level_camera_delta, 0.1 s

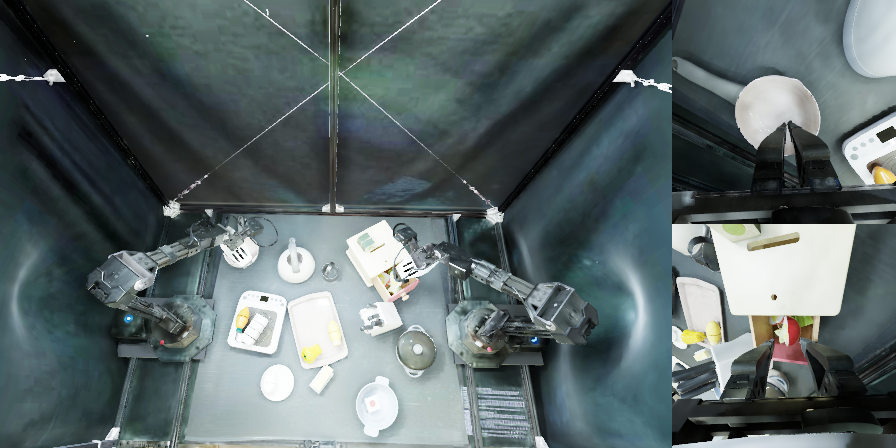R 217 1127 369, -33 94 2, 83 28 48, 37. L -311 1201 458, 7 100 5, 66 -1 -75, 0. Camera 1237, 1 90 44, 100 -1 0

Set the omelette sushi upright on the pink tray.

R519466479510499497501 L517452487503498498500
